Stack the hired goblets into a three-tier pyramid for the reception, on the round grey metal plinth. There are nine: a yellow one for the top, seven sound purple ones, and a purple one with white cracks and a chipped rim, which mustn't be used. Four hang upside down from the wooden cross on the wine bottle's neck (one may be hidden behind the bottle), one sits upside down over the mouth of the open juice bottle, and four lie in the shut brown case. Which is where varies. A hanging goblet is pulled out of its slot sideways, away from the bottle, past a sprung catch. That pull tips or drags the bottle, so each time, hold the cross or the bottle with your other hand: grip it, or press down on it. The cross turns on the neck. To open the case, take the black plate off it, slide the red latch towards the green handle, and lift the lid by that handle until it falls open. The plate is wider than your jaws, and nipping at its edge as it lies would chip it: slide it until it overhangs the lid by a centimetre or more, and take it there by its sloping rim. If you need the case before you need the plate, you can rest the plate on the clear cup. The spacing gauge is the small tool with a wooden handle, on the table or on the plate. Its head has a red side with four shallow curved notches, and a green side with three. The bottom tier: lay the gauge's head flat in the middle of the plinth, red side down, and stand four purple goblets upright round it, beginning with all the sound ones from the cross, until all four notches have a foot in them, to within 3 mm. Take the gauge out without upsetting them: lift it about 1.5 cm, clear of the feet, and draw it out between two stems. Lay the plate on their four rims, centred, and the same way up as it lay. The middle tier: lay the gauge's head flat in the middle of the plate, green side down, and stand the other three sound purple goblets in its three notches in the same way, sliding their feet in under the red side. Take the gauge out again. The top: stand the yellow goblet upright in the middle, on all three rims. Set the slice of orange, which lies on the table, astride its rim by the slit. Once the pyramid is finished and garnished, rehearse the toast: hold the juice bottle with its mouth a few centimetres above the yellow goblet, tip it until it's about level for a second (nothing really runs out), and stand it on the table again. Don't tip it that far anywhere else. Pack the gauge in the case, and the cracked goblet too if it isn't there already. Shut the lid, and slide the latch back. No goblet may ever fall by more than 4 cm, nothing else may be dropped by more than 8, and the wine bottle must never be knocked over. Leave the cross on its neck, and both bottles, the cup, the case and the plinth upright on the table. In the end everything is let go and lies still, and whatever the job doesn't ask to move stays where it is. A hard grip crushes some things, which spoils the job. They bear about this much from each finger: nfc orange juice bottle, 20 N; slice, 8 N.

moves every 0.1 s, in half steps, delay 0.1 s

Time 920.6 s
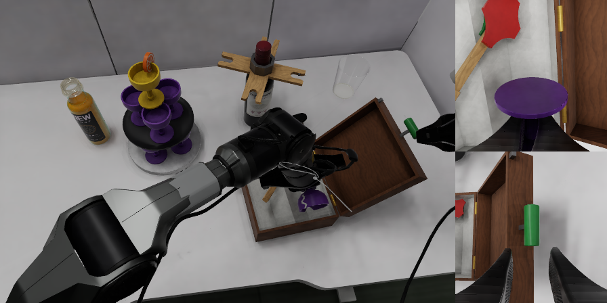C559 R583621329475585546596518520026 L539651321535593512592464512010

L502546504
L499540506
L497532506
L497518506
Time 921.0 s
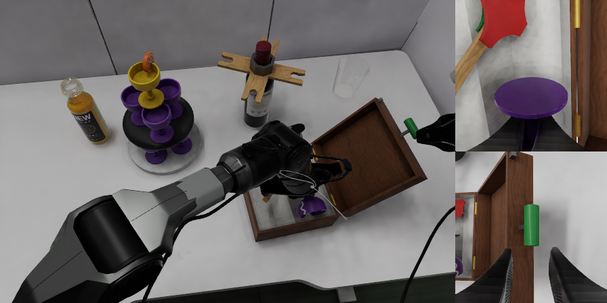C559 R583621329475585546596518520026 L540658321536593511592463513010

L497508506
L495502506
L495500506
L495500506
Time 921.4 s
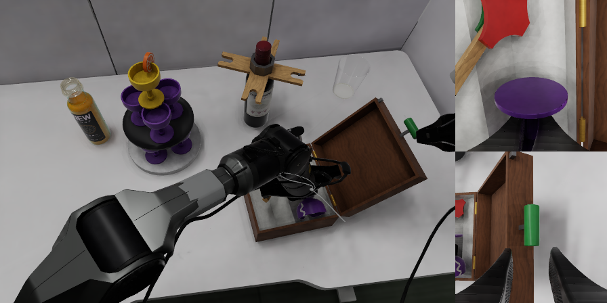C559 R583621329475585546596518520026 L540661321536593511592463512010

L495500506
L496500504502498500514
L498498504502498500512
L498498502500498500510
L498496502
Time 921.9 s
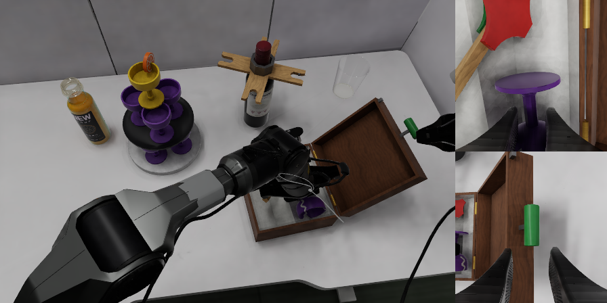C559 R583621329475585546596518520026 L540661321536593511592463513021

L498496502
L498496502
hold
hold
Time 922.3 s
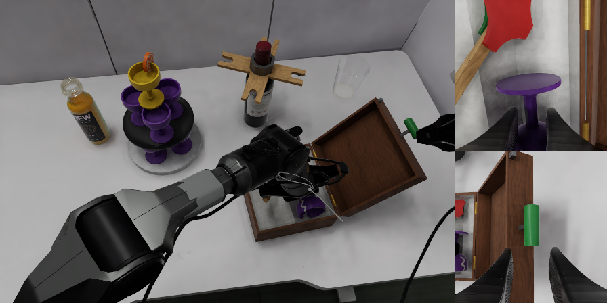C559 R583621329475585546596518520026 L539661321536593511592463513022

L488472495
L477448490
L458426472504508498500
L446418457508514499500
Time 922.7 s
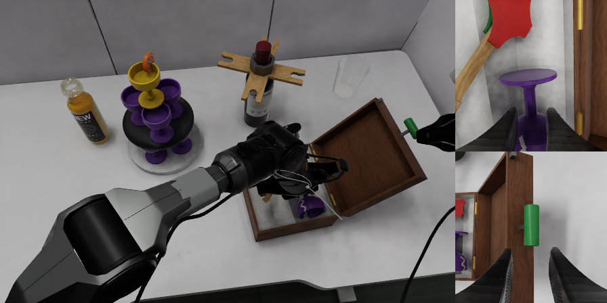C559 R583621329475585546596518520026 L537656320536592512592462513022

L431436462512516497540
L428454475516514495540
L425468487519512494536
L446480495512508495517
